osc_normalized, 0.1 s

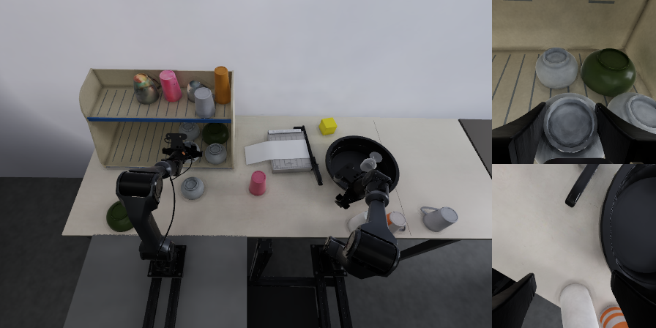R 207 -372 150, 22 5 -97, 60 -80 10, 88. L 452 264 120, 82 -7 -56, -9 -100 -1, 56. Camera -181 33 1017, 52 -2 -86, -1 -100 2

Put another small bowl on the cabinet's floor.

[-0.022, -0.084, 0.021, -0.007, 0.025, 0.001, -0.77, 0.022, 0.020, -0.016, 0.000, 0.002, 0.014, 0.72]
